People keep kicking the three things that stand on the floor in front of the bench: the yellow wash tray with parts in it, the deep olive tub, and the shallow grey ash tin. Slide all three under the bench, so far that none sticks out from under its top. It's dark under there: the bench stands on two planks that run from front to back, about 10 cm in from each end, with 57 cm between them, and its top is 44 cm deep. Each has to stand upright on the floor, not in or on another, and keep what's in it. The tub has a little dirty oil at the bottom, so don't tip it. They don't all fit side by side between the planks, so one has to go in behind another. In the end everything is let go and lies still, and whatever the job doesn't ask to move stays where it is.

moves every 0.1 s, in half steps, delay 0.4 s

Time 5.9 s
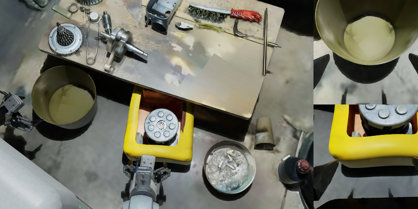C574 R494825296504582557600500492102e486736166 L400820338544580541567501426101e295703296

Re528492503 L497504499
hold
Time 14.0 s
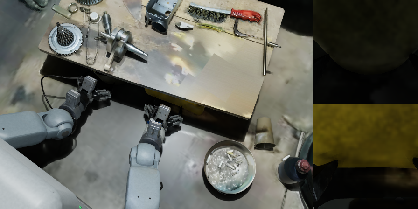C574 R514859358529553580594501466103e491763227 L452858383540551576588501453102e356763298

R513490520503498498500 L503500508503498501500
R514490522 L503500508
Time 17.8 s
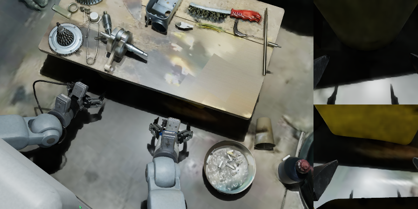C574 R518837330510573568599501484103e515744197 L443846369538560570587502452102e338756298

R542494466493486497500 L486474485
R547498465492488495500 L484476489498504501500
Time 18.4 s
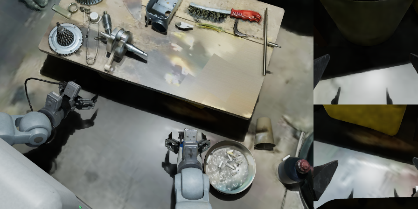C574 R527833320499577564600500502103e526730192 L439838364539564566586501448102e328750299

R547500455492482498500e514476496 L469482492498508501500
R570500446490480495500e515472497 L457478496499510503500
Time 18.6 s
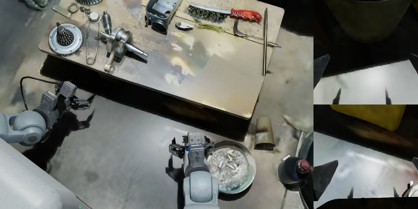C574 R533833314494579561600500510103e529726191 L436835363541565564584501446102e325747300

R552498466493488497500 L475484497500506500500
R554498465493488497500 L471486500500506500500
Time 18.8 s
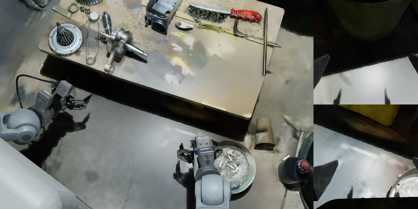C574 R535833312491580559599500515103e531723191 L434834362542566562583500444102e321743301

R552500455492482498500 L465488497500510500500
R572500446491482497500 L452486503501512502500
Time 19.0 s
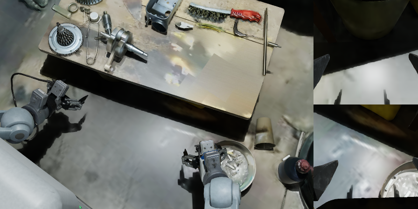C574 R541833306487582555597500523103e532721191 L430832362544567561581501441102e318740303

R553498464495488496500 L469490501500508500500
R551504465495488496500 L469490501500506500500
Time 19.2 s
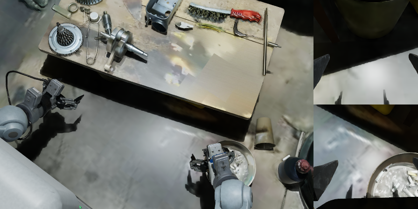C574 R544833303484583553596500528103e533719191 L428830362545566559579500439102e314736305

R553508457492482498500 L466488498500510500500
R571508452491480497500 L455488500499512503500
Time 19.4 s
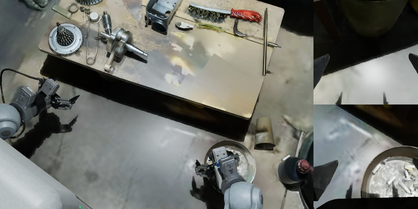C574 R550833298481585549594501535103e535717192 L423829362548566558577501436102e311731307

R552504469495488496500 L469490501498506501500
R551512472495490496500 L469490501500506500500
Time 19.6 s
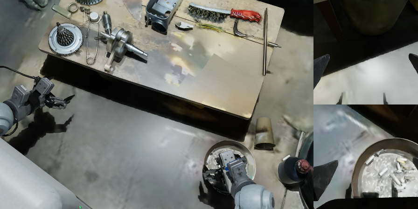C574 R553833296480585548592500538103e535717193 L422828362549566557575501434102e309728309

R552520462493482497500 L465486497500510500500
R565522461494484494500 L455488500501512502500
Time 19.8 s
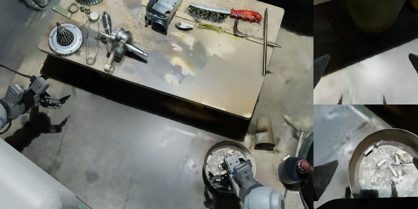C574 R559834290476587542588501547103e537716195 L417827362551567554572501431102e306722312

R553514471495490496500 L471492500500508500500
R540514477496492498500 L473496498501506502500
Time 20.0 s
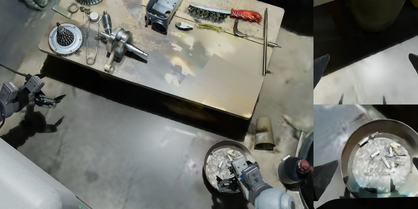C574 R563835287475588540586501551103e537717197 L415826362553566553571500429102e304717314

R538514481498490497500 L474494500501506502500
R536514479496492498500 L475496502
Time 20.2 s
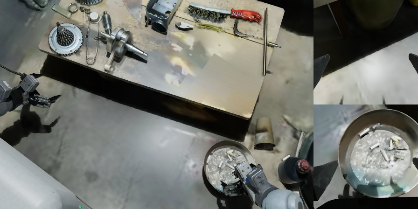C574 R569837284474589537582501557103e538719200 L410824362555566551567501426102e303712317

R531510482496494498500 L479496501500504500500
R526508488 L483498499
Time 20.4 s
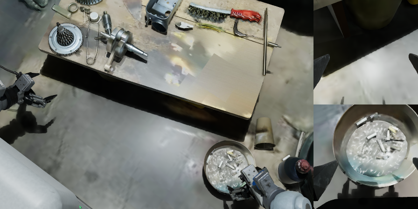C574 R572838282473590535580501560103e538720203 L408823361556566550566501425102e302708319

R521508489499496498500 L482500502499502503500
R517506489 L487500501
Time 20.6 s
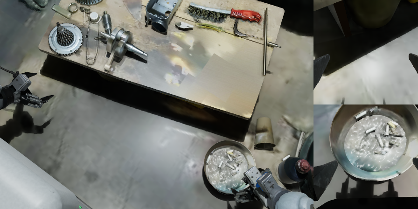C574 R575840279472590532578501563103e539721206 L406823362557566549564501424102e302705321

R517506489499498498500 L489498502500504500500
R517506489499496498500 L491496501
